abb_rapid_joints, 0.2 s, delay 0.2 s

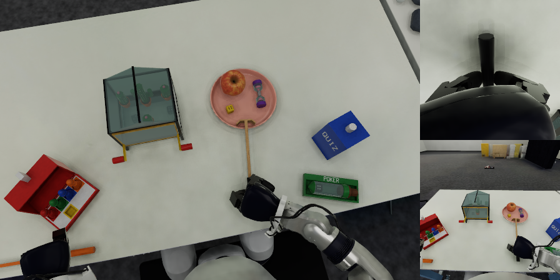R joints 6 -54 34 -21 -86 -18 -12, 246 -112 18, 42 -8 -90, 16 99 -1, 17, tips -19 72 129, -17 92 122, -47 35 52. L joints 28 29 44 -24 64 -29 -37, 177 361 75, 2 23 -97, 100 -5 1, 34, tips 21 63 132, 18 100 130, 49 36 55. Camera 181 6 755, 30 -5 -95, -18 -98 0
T_ROB_R: MoveAbsJ [6.0,-54.0,34.3,-20.9,-86.0,-18.2,-11.9], vmax, fine, tool0;
T_ROB_R: g_MoveTo 16.5;
T_ROB_R: Set_thumb [-18.8,71.6,128.9];
T_ROB_R: Set_index [-17.4,92.1,121.6];
T_ROB_R: Set_middle [-47.4,34.8,52.2];
T_ROB_L: MoveAbsJ [28.4,28.9,43.5,-23.8,64.4,-29.0,-37.5], vmax, fine, tool0;
T_ROB_L: g_MoveTo 34.0;
T_ROB_L: Set_thumb [20.9,62.7,132.4];
T_ROB_L: Set_index [17.8,99.6,130.3];
T_ROB_L: Set_middle [49.1,36.2,55.3];

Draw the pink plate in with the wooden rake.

T_ROB_R: MoveAbsJ [24.2,-67.1,30.3,-32.5,-88.7,-13.6,-22.4], vmax, fine, tool0;
T_ROB_R: g_MoveTo 0.0;
T_ROB_R: Set_thumb [-18.8,71.8,128.9];
T_ROB_R: Set_index [-17.5,92.6,121.8];
T_ROB_L: g_MoveTo 40.3;
T_ROB_L: Set_thumb [20.9,62.9,132.4];
T_ROB_L: Set_index [17.6,99.0,130.2];
